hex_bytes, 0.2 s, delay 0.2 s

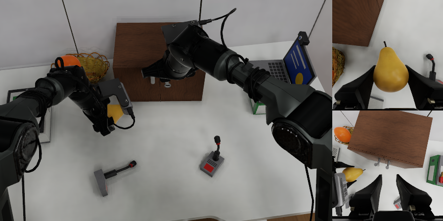R 16 667 567, -13 89 43, 96 1 27, 35. L -166 794 519, 21 96 18, 40 8 -91, 69. Camera 869, 0 83 56, 100 0 0

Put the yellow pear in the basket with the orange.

800807800800800800A9D9415CC8238E08F16E862D
